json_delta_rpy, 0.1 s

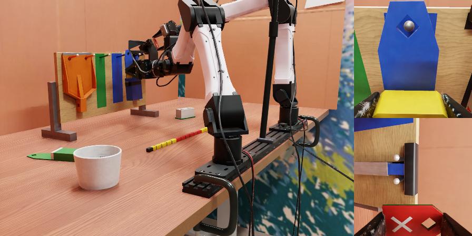R 504 -190 306, 87 32 -37, 39 2 92, 50. L 513 -47 205, 100 3 -9, 3 -100 -1, 52. Camera -320 965 277, 53 -83 -19, -84 -54 0

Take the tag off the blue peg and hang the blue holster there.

{"right": {"grip": 0.40}, "left": {"position": {"x": 1.4, "y": -0.1, "z": -0.2}, "rotation": {"roll": 0.2, "pitch": 0.3, "yaw": -0.2}, "grip": 0.11}}
